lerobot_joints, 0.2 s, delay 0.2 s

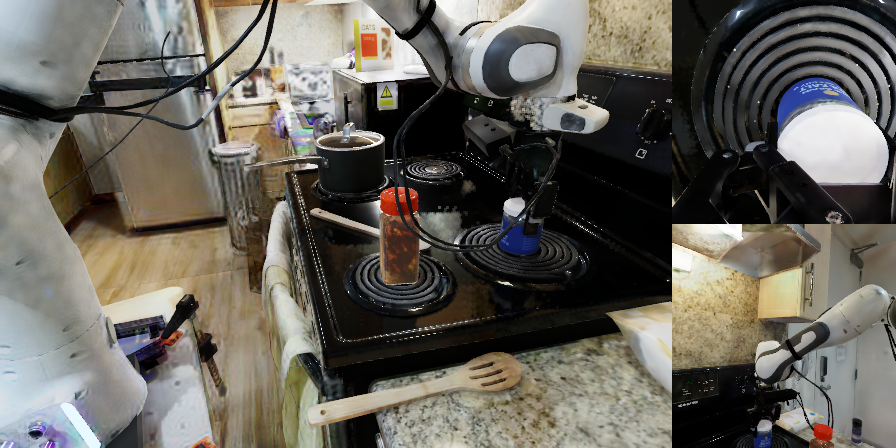R joints 4 38 -8 -90 7 127 21, 702 -39 64, 0 0 -100, 46 89 0, 66. Camera 155 -475 394, 36 82 -45, 90 -43 -6
{"j1.pos": 3.6, "j2.pos": 37.6, "j3.pos": -8.2, "j4.pos": -89.5, "j5.pos": 6.6, "j6.pos": 127.1, "j7.pos": 21.3, "grip.pos": 75}

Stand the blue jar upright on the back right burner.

{"j1.pos": 2.8, "j2.pos": 38.5, "j3.pos": -7.5, "j4.pos": -88.1, "j5.pos": 6.9, "j6.pos": 126.4, "j7.pos": 21.6, "grip.pos": 30}
